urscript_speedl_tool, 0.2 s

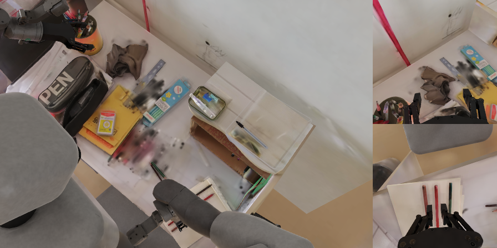R -31 1178 162, 0 100 0, -57 0 82, 15. L -297 980 668, 76 59 28, 33 1 -94, 72. Camera 1218, 0 93 37, 100 0 0

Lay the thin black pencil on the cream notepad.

speedl(in_tool([0.003, -0.001, -0.002, 0.00, 0.00, 0.00]), a=5) # right
rq_move(201) # right
speedl(in_tool([0.000, 0.000, 0.000, 0.00, 0.00, 0.00]), a=5) # left
rq_move(0) # left
